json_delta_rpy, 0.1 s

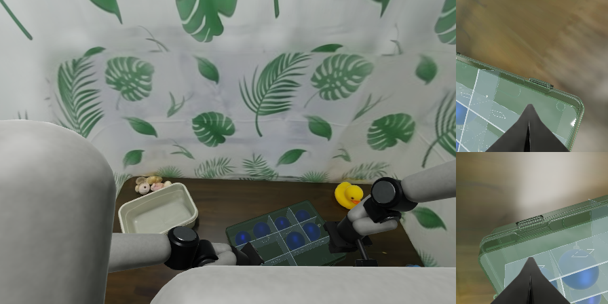R 315 -227 80, -6 15 -99, -11 98 15, 0. L 234 -23 86, -12 -62 -78, -54 69 -47, 0. Base. Camera 62 60 708, 71 0 -71, 1 -100 0

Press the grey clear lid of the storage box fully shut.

{"right": {"position": {"x": 4.8, "y": -1.1, "z": 12.8}, "rotation": {"roll": -0.1, "pitch": -0.4, "yaw": -0.1}}, "left": {"position": {"x": 1.9, "y": 1.8, "z": 13.6}, "rotation": {"roll": -0.1, "pitch": -0.1, "yaw": 0.0}}}
